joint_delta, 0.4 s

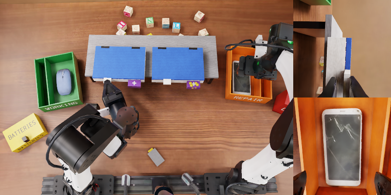R joints -14 105 76 -50 -4 -6, 373 -332 92, 20 3 -98, -14 -99 -6, 77. L joints -40 109 16 81 -62 -100, 331 168 114, 92 39 -9, 9 3 100, 16. Camera 24 27 902, 31 1 -95, -2 -100 -2

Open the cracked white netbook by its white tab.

R500500500500500500499 L501495502499506501510
